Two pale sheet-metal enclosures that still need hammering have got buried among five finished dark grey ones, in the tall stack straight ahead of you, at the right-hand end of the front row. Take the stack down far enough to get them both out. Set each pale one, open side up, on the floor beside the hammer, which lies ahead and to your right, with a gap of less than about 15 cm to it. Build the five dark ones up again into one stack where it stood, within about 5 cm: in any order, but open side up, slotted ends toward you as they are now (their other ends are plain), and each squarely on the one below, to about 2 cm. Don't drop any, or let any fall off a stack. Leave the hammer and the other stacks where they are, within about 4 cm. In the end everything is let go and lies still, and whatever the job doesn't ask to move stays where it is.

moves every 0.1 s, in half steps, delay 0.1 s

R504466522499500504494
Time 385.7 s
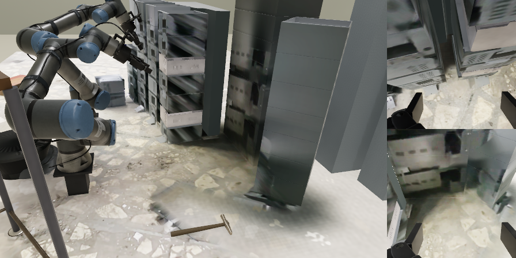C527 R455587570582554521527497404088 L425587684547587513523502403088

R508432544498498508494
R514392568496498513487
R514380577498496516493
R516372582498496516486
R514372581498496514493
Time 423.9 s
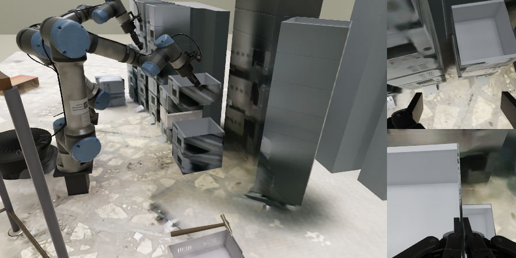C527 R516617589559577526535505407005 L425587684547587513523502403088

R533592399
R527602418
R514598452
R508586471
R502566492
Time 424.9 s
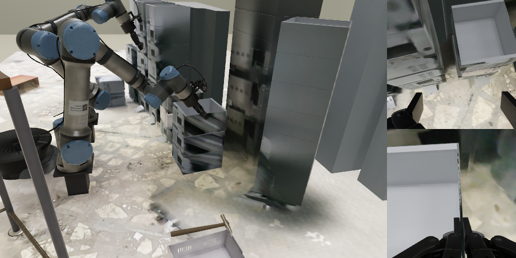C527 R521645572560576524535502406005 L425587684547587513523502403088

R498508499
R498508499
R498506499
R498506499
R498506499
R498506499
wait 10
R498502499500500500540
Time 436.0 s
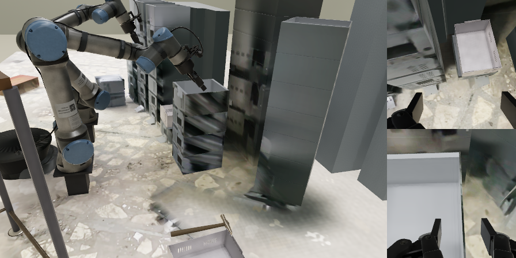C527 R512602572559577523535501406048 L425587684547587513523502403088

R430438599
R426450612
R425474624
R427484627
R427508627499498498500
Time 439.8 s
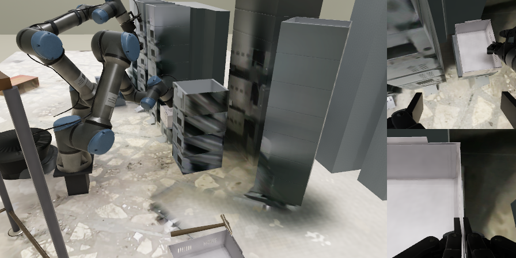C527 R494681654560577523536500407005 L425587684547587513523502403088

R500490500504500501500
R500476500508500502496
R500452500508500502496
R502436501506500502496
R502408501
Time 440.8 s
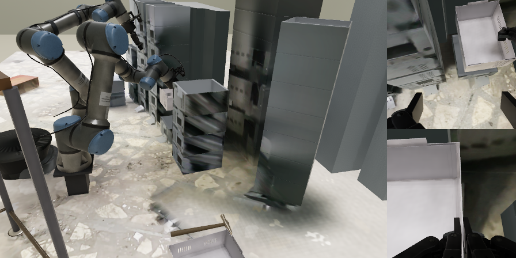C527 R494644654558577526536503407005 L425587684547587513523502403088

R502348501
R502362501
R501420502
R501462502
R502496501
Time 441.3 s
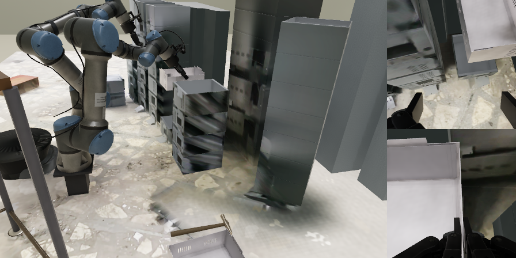C527 R494620654558577526536504407005 L425587684547587513523502403088

R502496501
R502496501
R502496501
R501496502
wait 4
R506470473
R511438445
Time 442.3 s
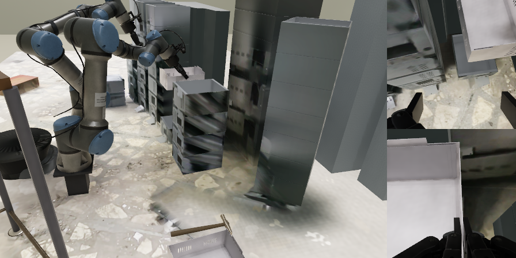C527 R494619654559577526536504407005 L425587684547587513523502403088

R516402413
R518390407
R520388393
R523394390
R524410378
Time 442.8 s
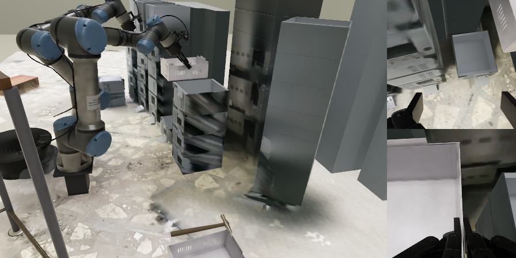C527 R499595632558577526536504407005 L425587684547587513523502403088

R527418370
R527436362
R526446358
R527460354
R528472350
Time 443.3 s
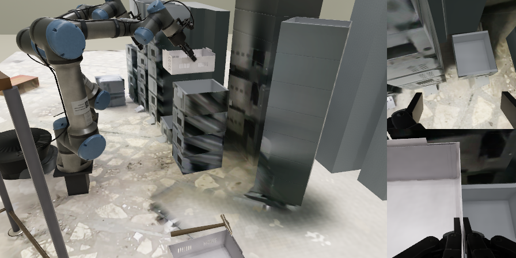C527 R504581604559576527536504407005 L425587684547587513523502403088

R528482350
R528486350
R529492348
R528496350
R529504348
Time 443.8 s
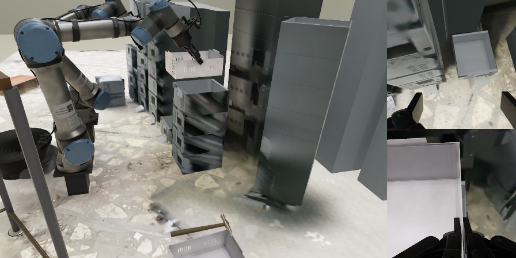C527 R512576566559577526536504407005 L425587684547587513523502403088

R528510350
R530522351
R530530352
R528548358
R526564364
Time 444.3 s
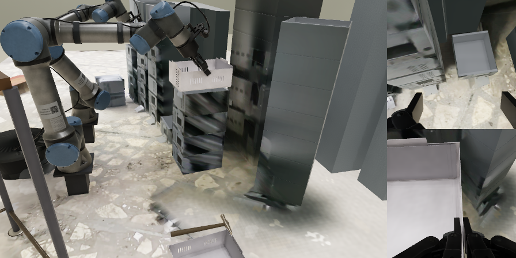C527 R518580535559576526536504407005 L425587684547587513523502403088

R523592382
R521610396
R514632421
R513640433
R507650454
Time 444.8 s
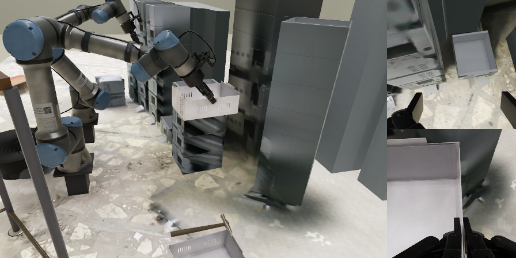C527 R523602510559576526536504407005 L425587684547587513523502403088

R507652462
R503656474
R503656476
R501658484
R500658485
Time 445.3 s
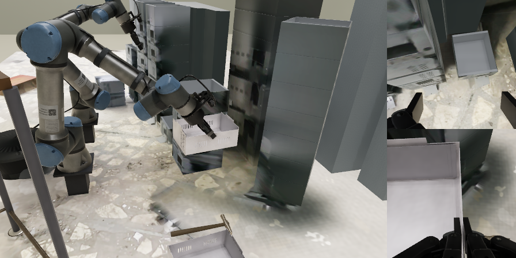C527 R525640502559576526536504407005 L425587684547587513523502403088

R499658489
R498658491
R498658493
R497660495
R497654497
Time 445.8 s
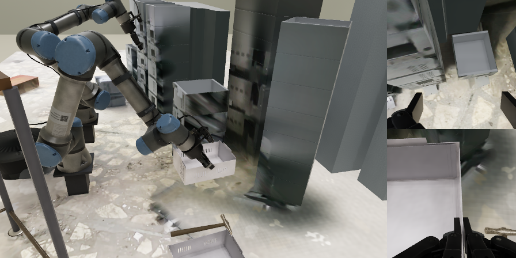C527 R526676500559576526536504407005 L425587684547587513523502403088

R496648499
R496622499
R496602499
R498570499
R498558501
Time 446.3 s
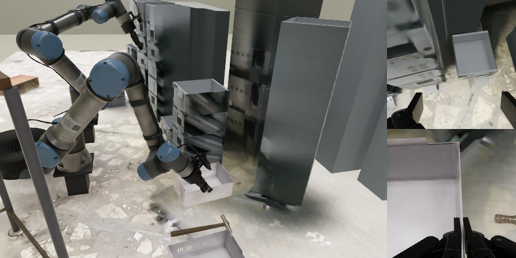C527 R525701499559577526536504407005 L425587684547587513523502403088

R499540502498502499496
R498534501494502498496
R498518501
R496510501
R496506501
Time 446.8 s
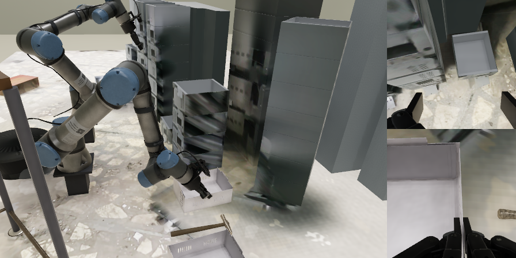C527 R526708499560576524535501406005 L425587684547587513523502403088

R496506501
R496506501
R496506501
R496506501
R498504501
R498504501
R498504499
R498504499
R498504501
R498504501
R498504499
R498504499
R498504499
R498504501
R498502501499500502540
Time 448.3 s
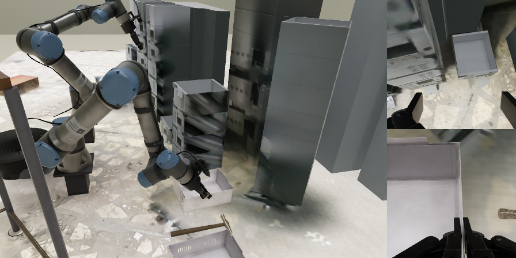C527 R525708499560576524536501407005 L425587684547587513523502403088

R498500499499500502540
R483464495499500502540
R474422488501500498530
R462378487501500498517
R460366489
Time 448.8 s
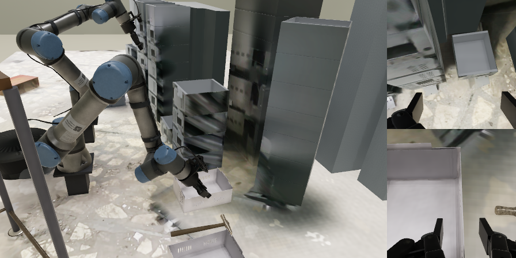C527 R521698498559577524536502407048 L425587684547587513523502403088

R463352504
R470354517
R481350532
R486354535
R492352541
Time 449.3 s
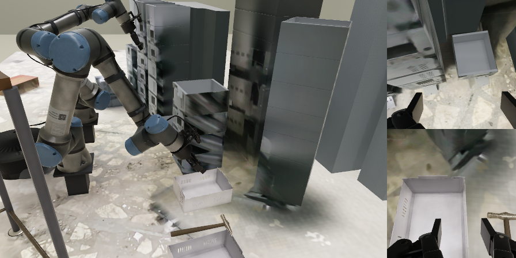C527 R514664502559577524536502407048 L425587684547587513523502403088

R496354543
R496354549
R495358555499500498500
R487364569
R482370578
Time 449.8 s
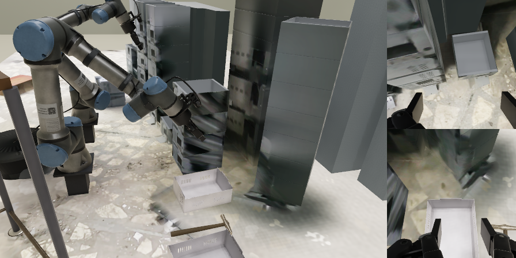C527 R513636512559577524536501407048 L425587684547587513523502403088

R471384594
R469394603
R461408614
R458414617
R455424622
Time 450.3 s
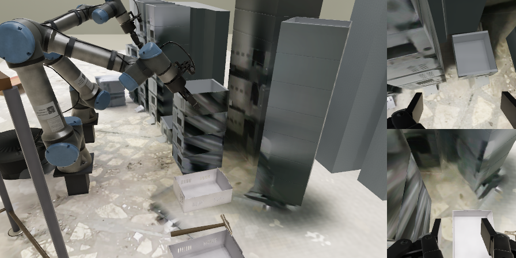C527 R505610538559577523536501407048 L425587684547587513523502403088

R452430626
R457442615
R461450601
R479470559
R491484524
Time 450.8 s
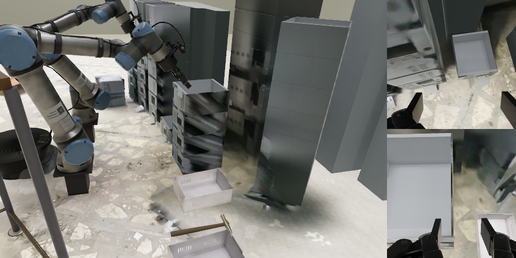C527 R495598563560577523536500407048 L425587684547587513523502403088

R501494498
R500494500
R500496500
R500496500
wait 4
R532522511
R562546522
R591570532
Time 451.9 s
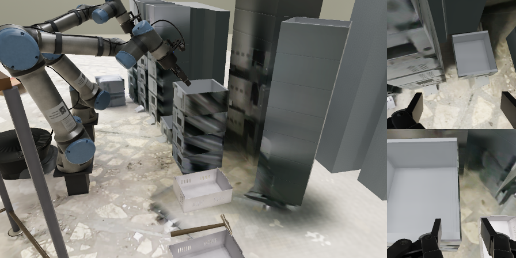C527 R500601564560576524536501407048 L425587684547587513523502403088

R596572534
R587566531498500501488
R572556525498500501488
R551542517498500499483
R542534512500500500494
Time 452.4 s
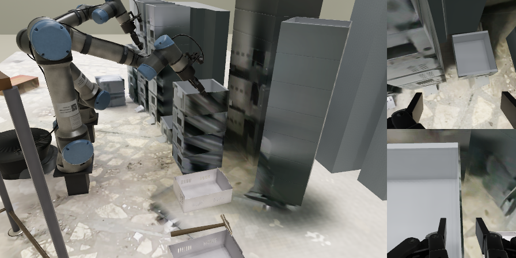C527 R519614571560577523536500407036 L425587684547587513523502403088

R523520508500500500464
R512510503499500502469
R502504501500500500470
R502504501500500500487
R500506500
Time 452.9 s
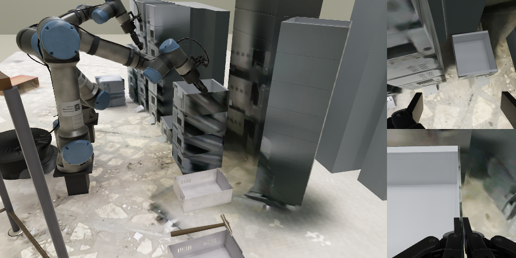C527 R522616572560576523536500407005 L425587684547587513523502403088

R500506500
R498492499503500503500
R498480499507500504496
R498454499507500504496
R502434501
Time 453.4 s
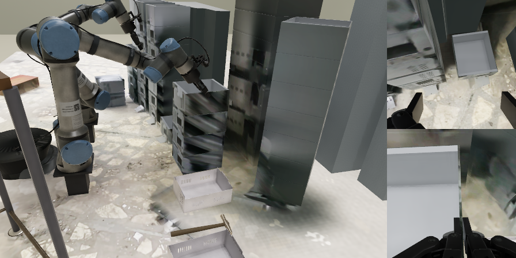C527 R521614572558577525536503407005 L425587684547587513523502403088

R502448501
R500476500
hold
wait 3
R487494538
R477492574
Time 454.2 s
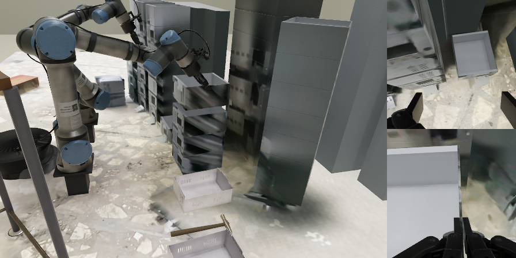C527 R521607572559577525535504407005 L425587684547587513523502403088

R460490618
R458488627
R452488640
R454494639
R454512639
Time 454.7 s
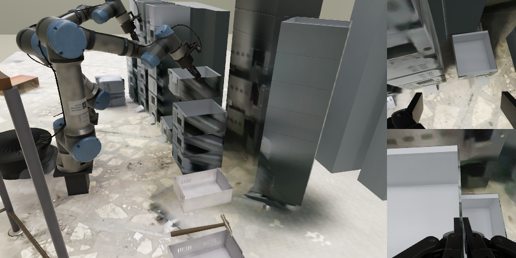C527 R512605599559577526535504407005 L425587684547587513523502403088

R455522637
R456546631
R458560625
R464586610
R466602598
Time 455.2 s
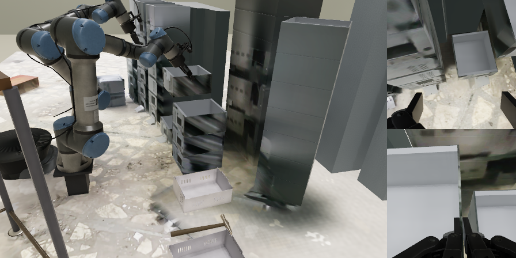C527 R502614629559577526536504407005 L425587684547587513523502403088

R473622580
R475626572
R482636555
R484638549
R488638534
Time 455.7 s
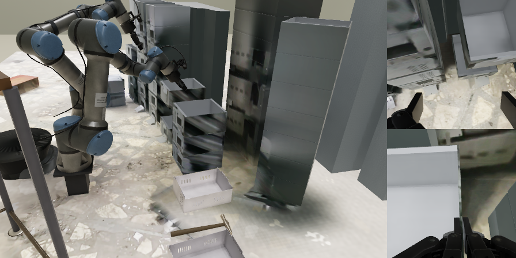C527 R496645647559577526536504407005 L425587684547587513523502403088

R490630528
R496608515
R497588510
R499564502
R500552500
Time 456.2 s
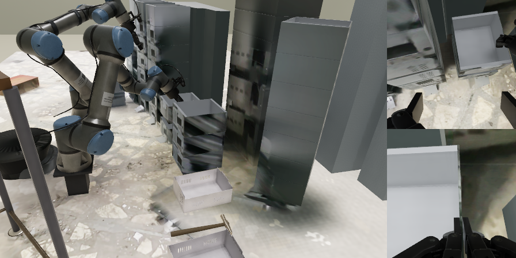C527 R495668651559577526536504407005 L425587684547587513523502403088

R501538498498500499496
R501532498494500498496
R501518498
R500508500
hold
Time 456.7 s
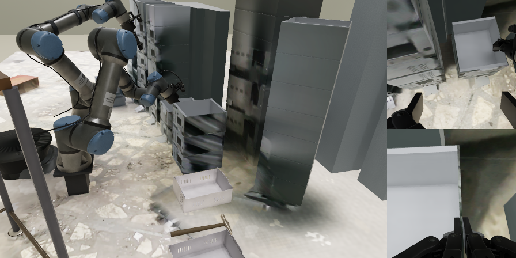C527 R495674651559577524535502407005 L425587684547587513523502403088

hold
R499502502500500500540
R499500502500500500540
R481462495500500500540
R465426486498500499530
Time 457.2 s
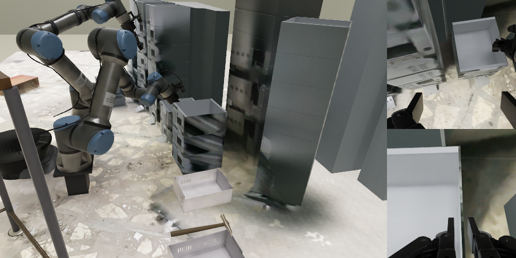C527 R494674651559577524536502407025 L425587684547587513523502403088

R454382472500500500517
R455368467
R474360447
R488366434
R508382407
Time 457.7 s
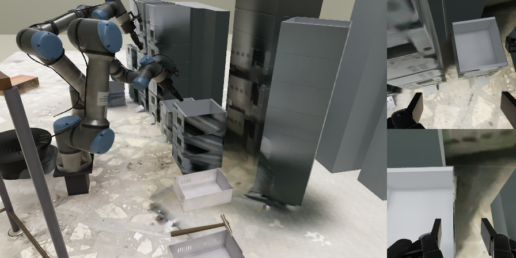C527 R486647644559577524536501407048 L425587684547587513523502403088

R513396389498500499500
R521424369
R521442360
R521466352
R520476350
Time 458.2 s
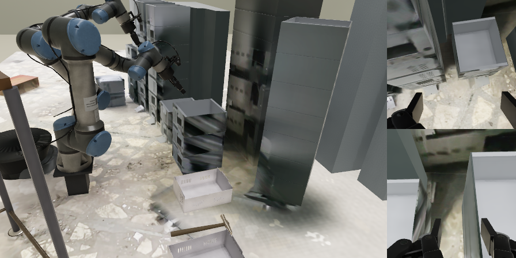C527 R490626613560577523536500407048 L425587684547587513523502403088

R519490347
R516496349
R515504346
R513506346
R510504362
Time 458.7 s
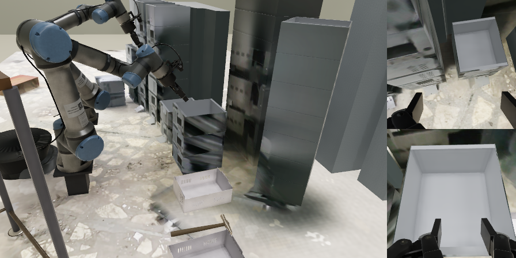C527 R494626578559577523536500407048 L425587684547587513523502403088

R508502377
R504500428
R500500471
R498500501
hold
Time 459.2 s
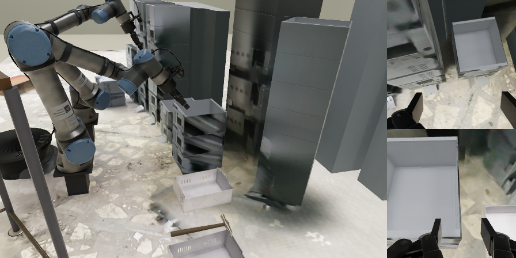C527 R496626563560577523536501407048 L425587684547587513523502403088

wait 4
R530524511
R562548522
R593570531
R598572534
R589566530498500499488
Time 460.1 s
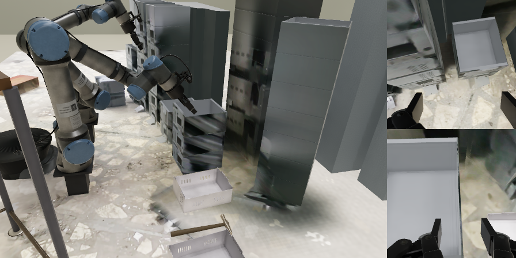C527 R507635566560577523536501407048 L425587684547587513523502403088

R574554525498500499488
R553538517498500499483
R544532515500500500494
R524518509500500500464
R513510506500500500469
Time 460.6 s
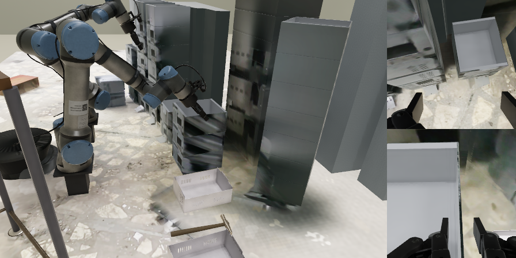C527 R521645571560577523535500406031 L425587684547587513523502403088

R502500501500500500470
R502500501500500500487
hold
hold
R502488501504500501500
R502474501508500502496
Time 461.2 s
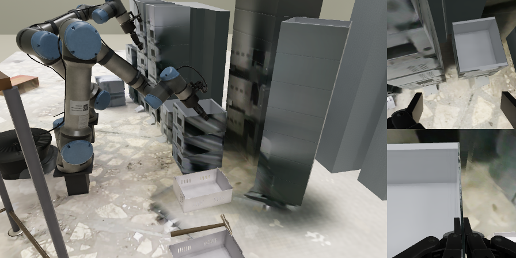C527 R522646572560577523535500406005 L425587684547587513523502403088

R500450500508500502496
R499434502506500502496
R499450502
R502478501
hold
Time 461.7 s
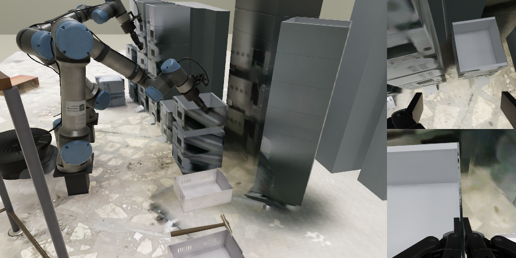C527 R522637572558577526535504407005 L425587684547587513523502403088

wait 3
R488488536
R476478570
R462466612
R459462621
R453460634
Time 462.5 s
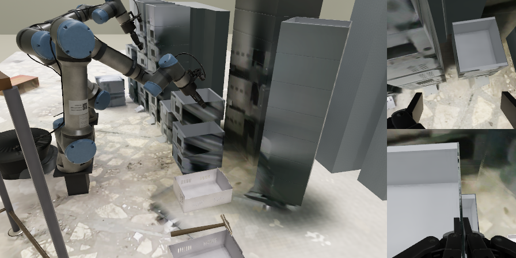C527 R516632588558577526535504407005 L425587684547587513523502403088

R454460632
R454462632
R454464632
R454476632
R453486636
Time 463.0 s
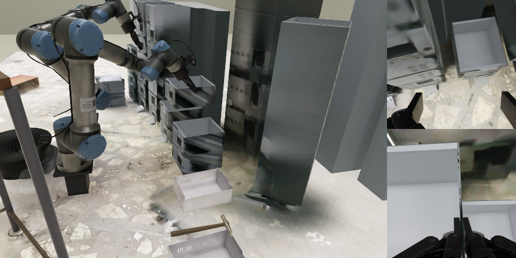C527 R507625616558577526535505407005 L425587684547587513523502403088

R454510632
R454528632
R459556613
R466568596
R481574559
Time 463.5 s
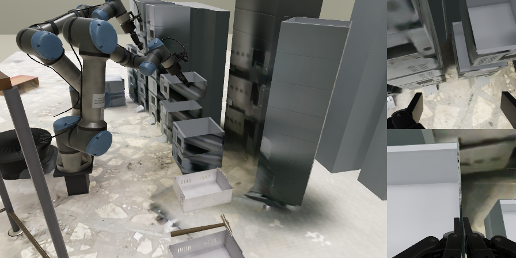C527 R496632647558577526535504407005 L425587684547587513523502403088

R488570534
R497558510
R497550503
R500534500497500497496
R499530498493500496496
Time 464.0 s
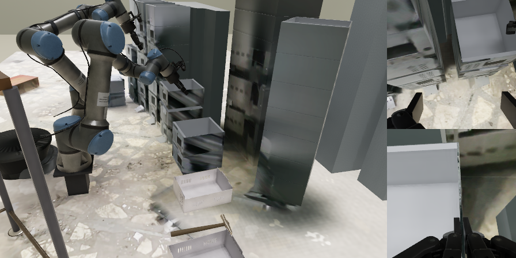C527 R495644651559577526535504407005 L425587684547587513523502403088

R499516498494500498496
R499510498
R499504498
hold
hold
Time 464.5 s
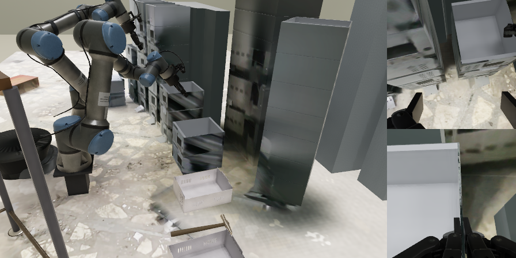C527 R495646651559577524536502407005 L425587684547587513523502403088

R500500500500500500540
R500498500500500500540
R483464493500500500540
R466430486498500499530
R461416476501500498517
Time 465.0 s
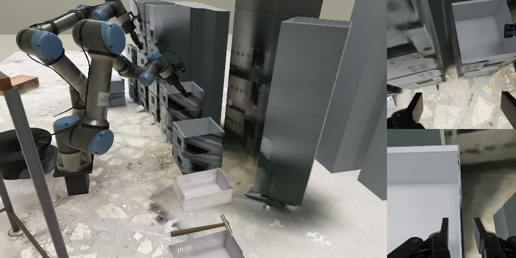C527 R492640650559577524535502407044 L425587684547587513523502403088

R466428472
R481442436
R491446408
R508470371498500501500
R515488359
